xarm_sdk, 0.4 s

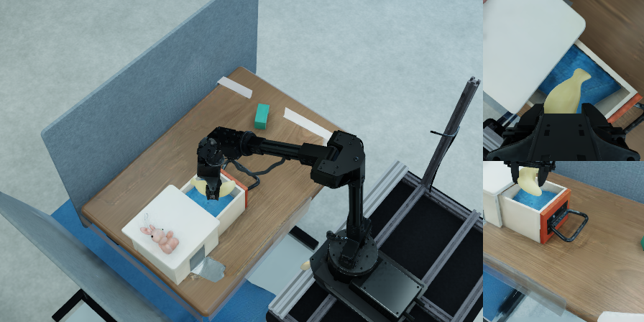R 308 94 123, -4 15 -99, 65 -74 -14, 44. Camera -193 555 1238, 37 -41 -83, -74 -67 0
arm.set_servo_cartesian([307.7, 94.0, 123.2, -172.2, -3.9, 40.8])
arm.set_gripper_position(663)

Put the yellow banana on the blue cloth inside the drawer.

arm.set_servo_cartesian([310.5, 99.4, 116.7, -172.0, -4.3, 42.0])
arm.set_gripper_position(0)
